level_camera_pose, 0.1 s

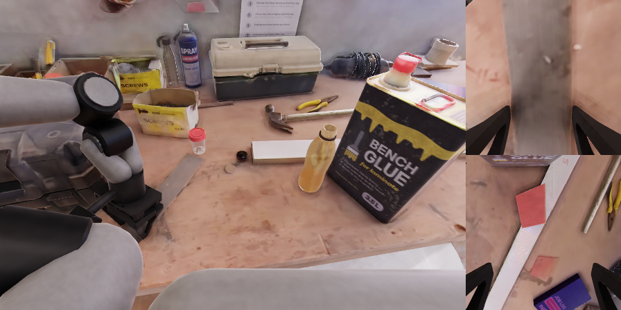R 449 118 407, -20 98 9, -48 -18 86, 89. L -197 426 219, -13 96 -23, -87 0 49, 56. Base. Camera 439, 0 71 70, 100 0 0
R612530352480598509452482586089 L451606305487596477413500549056 B500500500

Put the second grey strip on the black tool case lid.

R612530352481598509452482586089 L451606305487596477413500549016
